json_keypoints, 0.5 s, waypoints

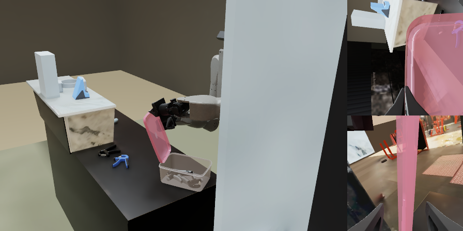R 595 12 300, 70 71 1, 67 -66 -35, 51. L 684 52 429, 25 -92 -31, -24 25 -94, 1. Base. Head 0 55. Camera 1362 1347 937, -50 -80 -34, -85 53 0
{"right": {"points": [510.5, -73.3, 299.4, 571.0, 35.4, 312.5, 618.5, -11.2, 287.6]}, "left": {"points": [653.9, 162.3, 465.9, 681.3, 55.0, 418.7, 686.4, 49.7, 438.3]}, "base": [0.0, 0.0, 0.000], "head": [0.000, 0.960]}

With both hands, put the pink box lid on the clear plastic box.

{"right": {"points": [512.2, -74.2, 296.4, 589.6, 17.9, 301.1, 603.0, 4.8, 294.1]}, "left": {"points": [653.7, 161.9, 465.9, 681.0, 54.5, 418.7, 685.9, 49.4, 437.4]}, "head": [0.000, 0.963]}
